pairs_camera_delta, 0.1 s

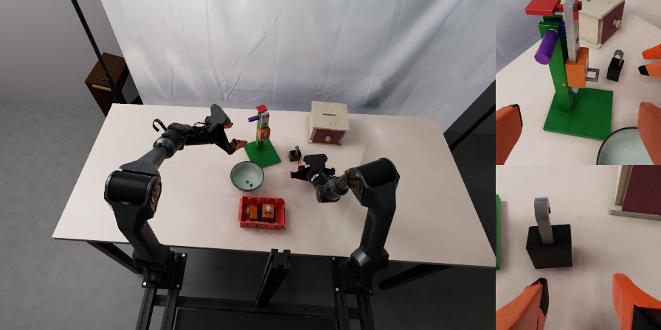R 232 0 1073, -10 -41 91, 99 -8 7, 51. L -41 -106 936, 73 -10 68, 52 72 -46, 90. Camera 943, 2 -54 -84

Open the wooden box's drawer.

R: position x=+37 y=-14 z=-13 rotation rx=+1.9 ry=+2.2 rz=+4.1 grip=-1 | L: position x=+0 y=+0 z=+0 rotation rx=+0.0 ry=-0.1 rz=+0.0 grip=+1
